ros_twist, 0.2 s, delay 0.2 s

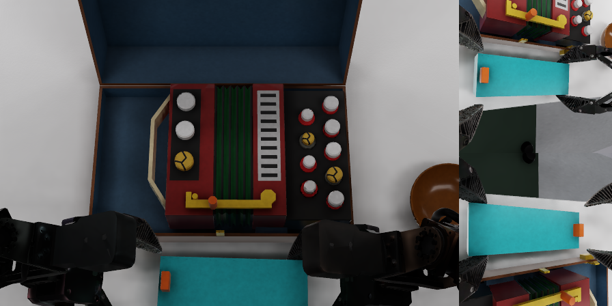R 304 -61 28, -1 57 -82, 100 1 0, 64. L 300 97 59, 2 -57 -82, -100 -4 0, 72. Camera 159 0 861, 36 2 -93, 3 -100 -1

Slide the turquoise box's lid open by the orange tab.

right_twist: {linear: {x: 0.000, y: 0.000, z: 0.000}, angular: {x: 0.00, y: 0.00, z: 0.00}}
right_gripper: {position: 0.056}
left_twist: {linear: {x: 0.000, y: 0.002, z: 0.000}, angular: {x: 0.00, y: 0.01, z: -0.01}}
left_gripper: {position: 0.024}
